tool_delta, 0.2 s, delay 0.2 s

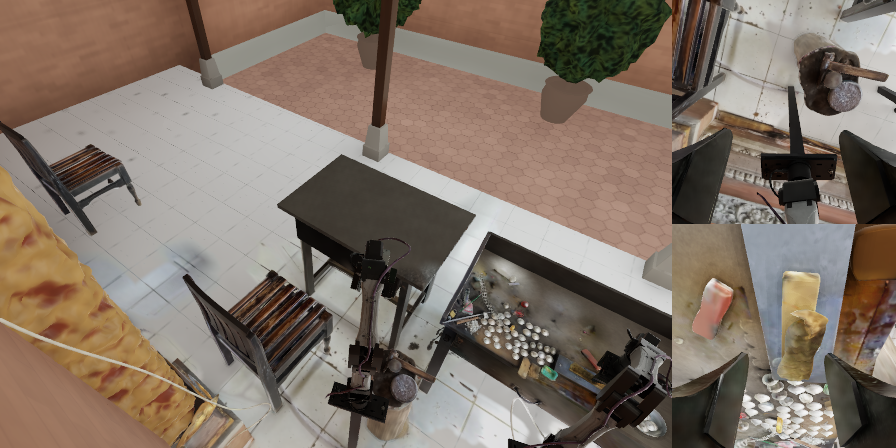R 947 1303 500, 14 99 3, -63 11 -77, 63. L 128 1079 699, 15 89 43, 95 -1 -31, 87. Camera 1379, 0 72 69, 100 0 0

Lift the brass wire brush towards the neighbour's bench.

R496504515496500501499
